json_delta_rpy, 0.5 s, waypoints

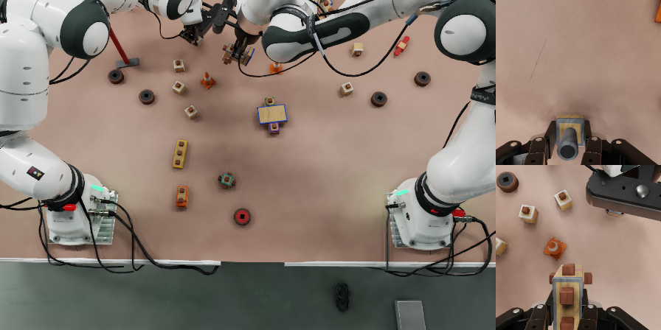R 430 49 151, 10 31 -95, 95 -32 0, 32. L 587 199 14, 0 -1 -100, -83 55 0, 35. Camera -264 -1 1123, 31 1 -95, 1 -100 0

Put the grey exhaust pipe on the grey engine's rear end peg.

{"right": {"position": {"x": -0.1, "y": 8.5, "z": 7.9}, "rotation": {"roll": 1.0, "pitch": -0.6, "yaw": -4.6}, "grip": 0.00}, "left": {"position": {"x": 0.4, "y": -1.0, "z": 16.3}, "rotation": {"roll": -0.2, "pitch": 0.0, "yaw": 0.2}, "grip": 0.00}}
